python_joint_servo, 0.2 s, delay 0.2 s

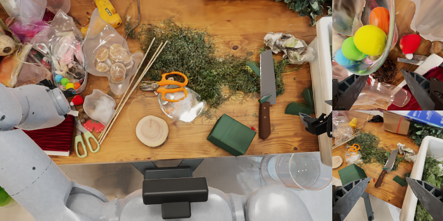R joints -10 44 12 -128 64 47 43, 250 -407 263, 52 20 -83, 36 -93 0, 82. L joints 144 61 -81 -112 -84 13 17, 378 400 36, 37 27 -89, -81 -37 -45, 73. Camera 100 14 1074, 20 -1 -98, -5 -100 0
right.servo_j([-0.175, 0.776, 0.207, -2.225, 1.116, 0.819, 0.752])
right.gripper.move(0.082)
left.servo_j([2.521, 1.059, -1.406, -1.947, -1.474, 0.219, 0.290])
left.gripper.move(0.073)

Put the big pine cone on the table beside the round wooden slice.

left.servo_j([2.537, 1.052, -1.410, -1.937, -1.470, 0.212, 0.296])
left.gripper.move(0.046)
